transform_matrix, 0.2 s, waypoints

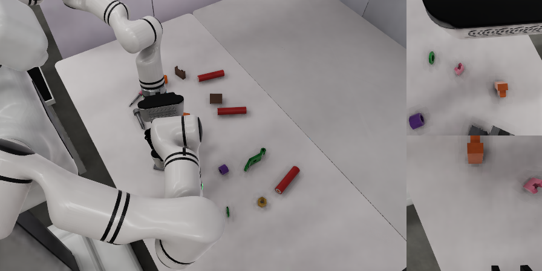R 252 -266 93, -6 -23 -97, 96 -26 1, 28. L 288 -41 134, -8 -28 -96, -94 35 -2, 26. Camera 115 -540 935, 29 50 -82, 86 -51 0
right matrix: 0.256 0.965 -0.056 0.252 0.938 -0.262 -0.225 -0.266 -0.232 0.005 -0.973 0.093; gripper: 0.028
left matrix: -0.336 -0.938 -0.081 0.288 -0.896 0.345 -0.278 -0.041 0.289 -0.021 -0.957 0.134; gripper: 0.026

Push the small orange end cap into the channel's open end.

right matrix: 0.255 0.965 -0.056 0.251 0.940 -0.261 -0.222 -0.297 -0.229 0.004 -0.973 0.091; gripper: 0.027
left matrix: -0.333 -0.939 -0.083 0.277 -0.896 0.343 -0.283 -0.058 0.294 -0.019 -0.956 0.111; gripper: 0.025
